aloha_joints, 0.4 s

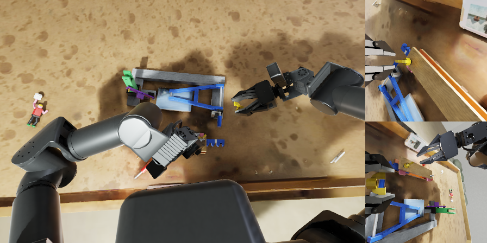R joints 75 -119 -33 -90 -71 -24 55, 401 -221 158, -8 86 -50, 99 1 -14, 43. L joints -56 23 -70 -116 -63 -63 -64, 304 -72 143, 25 -43 -87, 84 54 -2, 19. Camera 146 -2 848, 30 -4 -95, -11 -99 0
[-0.975, 0.407, -1.226, -2.025, -1.095, -1.108, -1.120, 0.18, 1.315, -2.072, -0.569, -1.564, -1.243, -0.412, 0.965, 0.41]

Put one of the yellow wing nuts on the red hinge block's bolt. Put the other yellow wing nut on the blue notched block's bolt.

[-0.821, 0.598, -1.083, -2.228, -1.027, -0.863, -1.170, 0.29, 1.438, -2.057, -0.633, -1.651, -0.847, -0.753, 0.492, 0.27]
